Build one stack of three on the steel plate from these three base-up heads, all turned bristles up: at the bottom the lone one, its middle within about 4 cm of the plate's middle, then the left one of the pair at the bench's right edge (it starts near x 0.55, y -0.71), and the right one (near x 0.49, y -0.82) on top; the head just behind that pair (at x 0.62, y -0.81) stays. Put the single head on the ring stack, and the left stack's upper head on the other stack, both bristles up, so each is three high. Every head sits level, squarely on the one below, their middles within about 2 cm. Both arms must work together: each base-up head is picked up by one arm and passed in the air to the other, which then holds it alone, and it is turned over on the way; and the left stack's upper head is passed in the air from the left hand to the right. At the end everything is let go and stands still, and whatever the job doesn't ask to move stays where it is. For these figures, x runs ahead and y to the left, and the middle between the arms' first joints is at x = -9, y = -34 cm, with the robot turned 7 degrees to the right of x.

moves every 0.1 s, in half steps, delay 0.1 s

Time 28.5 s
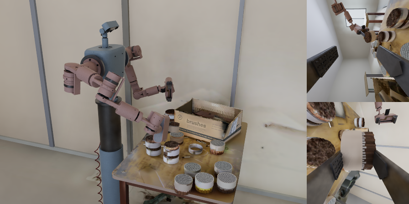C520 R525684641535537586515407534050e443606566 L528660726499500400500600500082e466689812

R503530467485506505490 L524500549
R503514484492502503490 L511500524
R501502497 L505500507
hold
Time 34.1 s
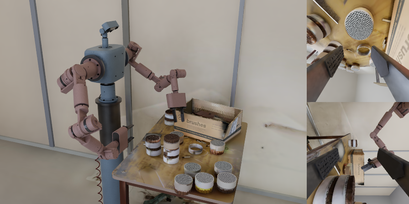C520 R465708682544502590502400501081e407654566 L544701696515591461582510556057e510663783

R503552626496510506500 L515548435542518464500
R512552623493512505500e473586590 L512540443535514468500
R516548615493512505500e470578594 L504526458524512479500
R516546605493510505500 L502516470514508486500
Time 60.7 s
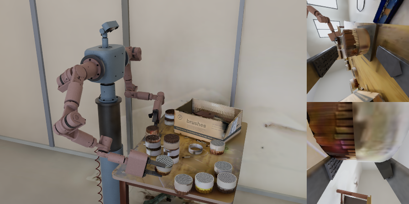C520 R515713577596526492524406474060e394641556 L501721730485542410507591541081e447690825

R545426584561502527490
R548424583561504527490
R545428584561504527490
R542428587561502527490
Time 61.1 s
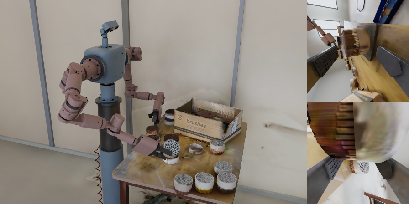C520 R522700594588548507541434437060e404622551 L501721730485542410507591541081e447690825

R534432590559500528490
R530436591558500530490
R524442591556500531490
R519444595556498531490
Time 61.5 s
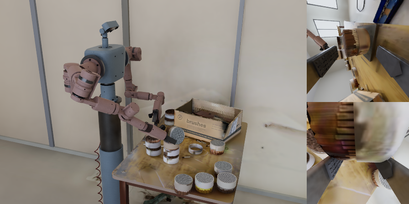C520 R527689614575559531550481416060e422598554 L501721730485542410507591541081e447690825

R511452596556496531490 L508490497497494503500
R504458590554496532490 L517480494494488508500
R497466594552494532490e585454591 L533460486487480517500
R491472594553492534490e569490569 L546442479479472524500
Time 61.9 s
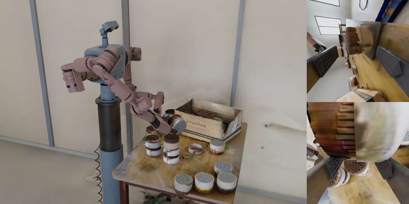C520 R529680634560556557548532418059e443575571 L503718729488538408500592538081e445690823

R485476596555492536490 L556418467475468524500
R484480593554494534490 L564404458471468521500
R481482590555496536490 L561396444474478509500
R478482588557496535490 L555394434477488500500e521498421
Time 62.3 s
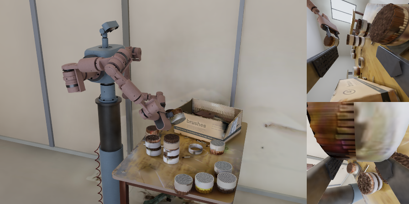C520 R526674653545541580535574442059e454580581 L515701721504520402478596518081e444690814

R476484589557494535490 L548394426479500488500e543496419
R475488590558494537490 L540392420480506480500
R478488582549496531490 L533404425487510475500
R479490573542498528490e508580510 L526414429491514474500
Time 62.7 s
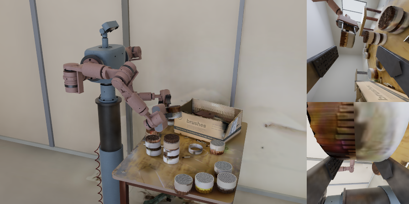C520 R522670671534515593512597480059e460596584 L525679707506504400487599504081e452689800

R486492552530498519490e501560504 L519438451493510479500
R492496531519498510490 L512460468495506487500
R495498515508500506490 L507482485498504494500
R499500504 L502492495
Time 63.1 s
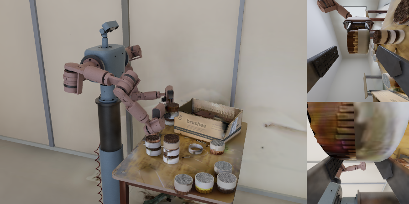C520 R520668681532501595500600499059e461607586 L528668697500500400499600500081e462687794

R500500500
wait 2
L500502483
L499504468
L498502446
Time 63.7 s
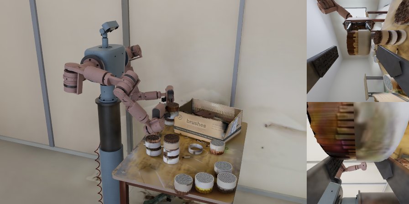C520 R519668681532500595499600500059e461608586 L528668695499500400500600500081e463687792

L500502430
L498500439
L497498455
L500498477e507500502
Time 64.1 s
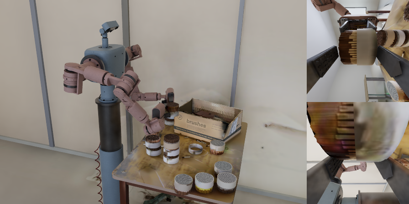C520 R519668681532500595499600500060e461608586 L528668683499500400500600500081e464685786

L500498494e506504511
hold
hold
hold
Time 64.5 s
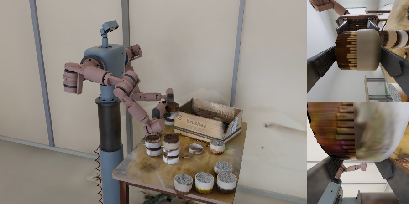C520 R519668681532500595499600500060e461608586 L527668681498500400500600500081e465685786

L500502500500500500460
L500500500500500500460
L500500500500500500460
L500500500500500500460
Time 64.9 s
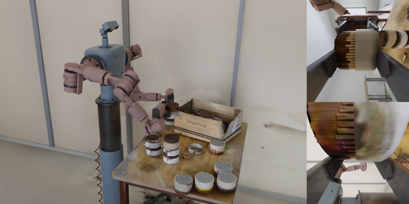C520 R519668681532500595500600500059e461608586 L527668681498500400500600500059e465685786

L500500500500500500460
hold
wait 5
R500500500500500500523
R500500500500500500523
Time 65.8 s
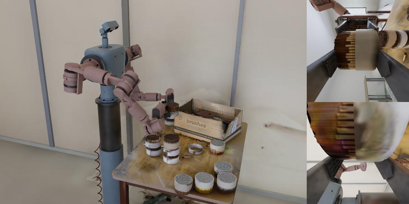C520 R519668681532500595499600500063e461608586 L527669681498500400500600500059e465685786

R500500500500500500515
hold
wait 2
R485500488
R472500476
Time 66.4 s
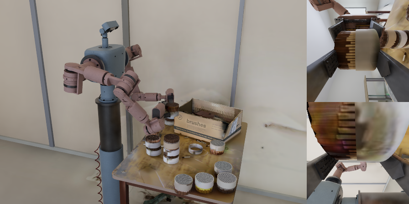C520 R519668681532500595500600500081e461607585 L527669681498500400500600500059e465685786

R460504446494500496500
R450508424490500491500
R464518400476504479500 L493506509504502499490e510508528
R483526385463506468500e441458436 L485514518506506498490e513510538
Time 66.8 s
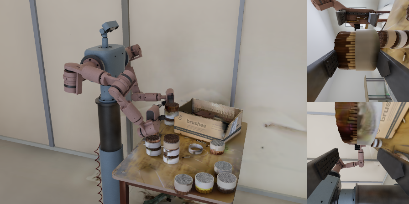C520 R510669669532504595506600494081e455603577 L527669681498500400500600500059e465685787

R490526376459508462500e432458435 L469534539515514495490
R491526374456508460500 L455544552521520495490
R491526374456508460500 L446556568527524492490
R492526376456508459500 L436562578531526493490
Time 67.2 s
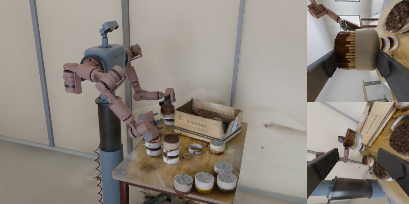C520 R508675644540522589533587464081e442595565 L520676689487512402504599512059e469687796

R490528376454510459500 L436564582533528492490
R489528374454510459500e408488450 L437566584533528490490
R490528376454508459500e405500453 L443558573527524492490e515500535
R492530376451508458500 L450550562523522494490e509500524
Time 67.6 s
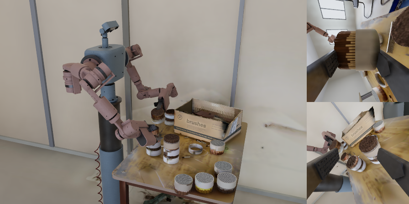C520 R505682619554536576554554435081e426590556 L506689706469536412514593533059e474688808

R496536381449510459500 L466534542518516496490
R499538384447510459500 L478522529511510496490
R501544389446510462500 L490510514504504499490
R503548395447510464500 L497504503
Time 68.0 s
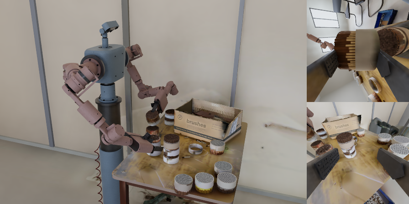C520 R506689594571542556561504420081e410595549 L499695714462546420520589541059e476688811

R508552404446510466500
R509558412444510469500
R512564421442512470500e448594502
R515568429443514471500e457608509
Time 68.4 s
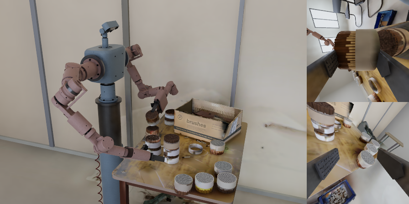C520 R509699575585540533550452428081e399608548 L499696714461546420520589541059e476688811

R519574440444514473500
R521580450444514475500
R525584463443516476500
R529586475443516476500
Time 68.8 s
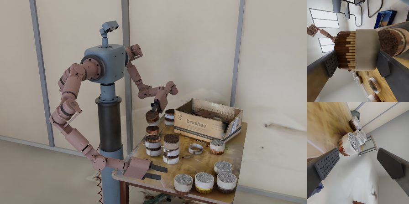C520 R515713561595529508530414458081e394632553 L499696714461546420520589541059e476688811

R529578486451514481500
R528568490455512482500
R521548495469508485500
R516532503480504492500
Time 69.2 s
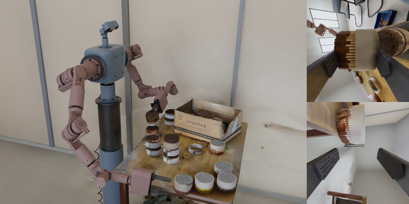C520 R521727556599514490513401491081e399656566 L499696714461546420520589541059e476688811

R508514506490500497500
R503504503
hold
Re492506503
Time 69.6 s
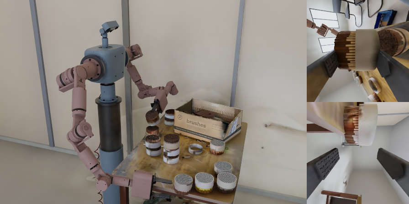C520 R522730556599511488511401498081e403661571 L499696714461546420520589541059e476688811

Re492506503
hold
hold
hold
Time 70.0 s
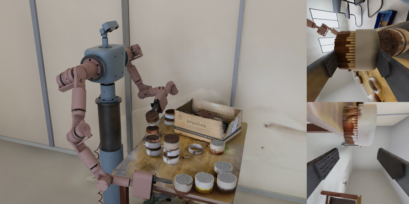C520 R523729556599510488510401499081e402662572 L499696714461546420520589541059e475688811

L497510497
L494522494
L488536491
L486546490
L489536493
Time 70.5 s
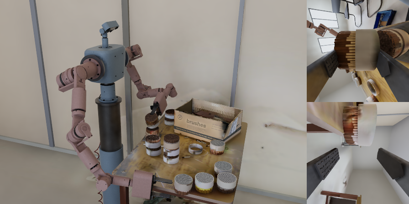C520 R523729556599510488510401499081e402662572 L497701714461546420520589541059e473688812

L495522498
L500510500
hold
hold
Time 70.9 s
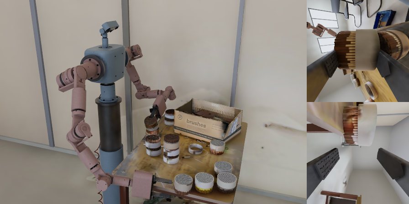C520 R523729556599510488510401498081e402662572 L496706713461546420520589541059e471689812

hold
L500500500500500500522
L500500500500500500522
L500500500500500500516
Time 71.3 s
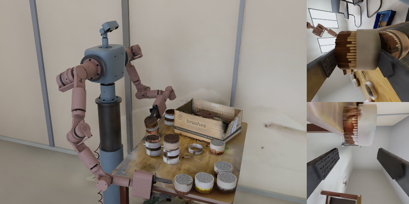C520 R523729556599510488510401498081e402662572 L496706713461546420520589541072e471689812

hold
hold
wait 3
L502502506
L506504511
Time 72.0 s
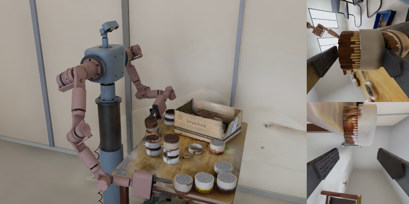C520 R523729556599510488510401498081e402662572 L496705713461546420520589541080e471689813

L508506516
L509508520
L513508525
L514506529
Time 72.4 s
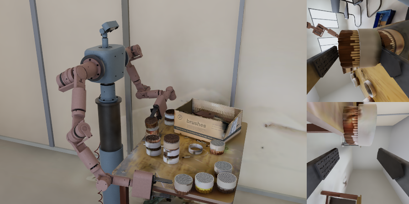C520 R523729556599510488510401498081e402662572 L498707716461546420520589541080e472689814

L517504534
L518502538
L519494540
L520486539
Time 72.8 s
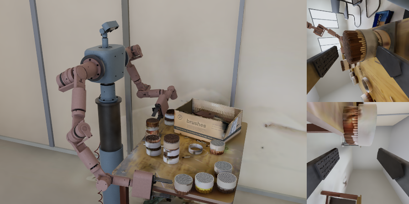C520 R523729556599510488510401498081e402662572 L501707723461545420520589541080e473688819

L512490523
L505498507
hold
hold
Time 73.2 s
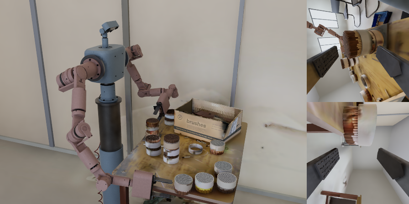C520 R523729556599510488510401498081e403662572 L504706727462546420520589541080e475688821

hold
R511500500
R522500501
R539500501
R555502506
R561500504
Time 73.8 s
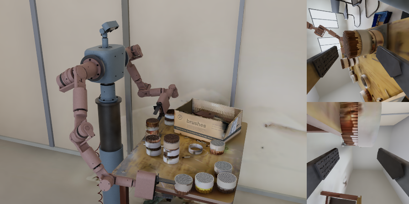C520 R528730556599511488511401498081e407663574 L504706727462546420520589541080e475688821

R558498503
R545496501
R532498501
R518498502
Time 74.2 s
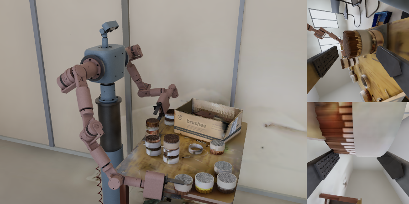C520 R538730556599511488511401498081e417664579 L504706727462546420520589541080e475688821

R507498502
hold
hold
hold
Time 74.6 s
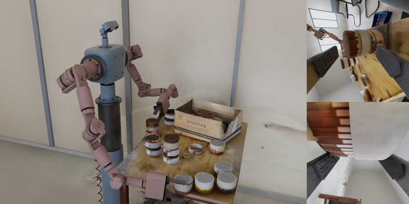C520 R540730556599511488511401498081e419664580 L504706727462546420520589541080e475688821

R500500500500500500460
R500500500500500500460
R500500500500500500460
R500500500502500499460
